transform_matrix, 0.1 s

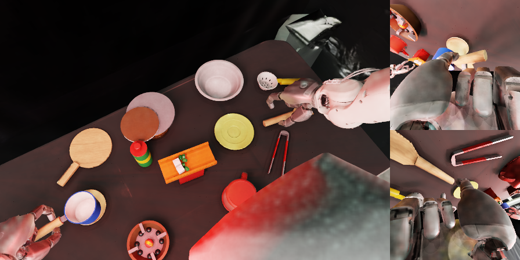R 400 -338 62, 2 20 -98, -98 19 2, 48, tips -49 -69 201, -45 -126 200, -23 -78 100, -3 -80 92, 15 -86 82. L 422 349 110, 3 -31 -95, 99 12 0, 15, tips -39 89 191, -40 115 194, -19 78 98, 0 79 92, 19 85 82. Camera 203 79 817, 34 -20 -92, -51 -86 0
right matrix: -0.186 -0.982 0.021 0.400 -0.962 0.186 0.198 -0.338 -0.198 0.017 -0.980 0.062; gripper: 0.048; thumb: -0.049 -0.069 0.201; index: -0.045 -0.126 0.200; middle: -0.023 -0.078 0.100; ring: -0.003 -0.080 0.092; little: 0.015 -0.086 0.082
left matrix: -0.117 0.993 0.033 0.422 0.944 0.121 -0.307 0.349 -0.309 -0.005 -0.951 0.110; gripper: 0.015; thumb: -0.039 0.089 0.191; index: -0.040 0.115 0.194; middle: -0.019 0.078 0.098; ring: 0.000 0.079 0.092; little: 0.019 0.085 0.082

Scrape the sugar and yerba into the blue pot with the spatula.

right matrix: -0.185 -0.983 0.019 0.399 -0.963 0.185 0.197 -0.338 -0.197 0.018 -0.980 0.061; gripper: 0.047
left matrix: -0.117 0.993 0.033 0.422 0.944 0.122 -0.307 0.349 -0.309 -0.005 -0.951 0.110; gripper: 0.000; thumb: -0.039 0.088 0.191; index: -0.040 0.114 0.194; ring: 0.001 0.079 0.092
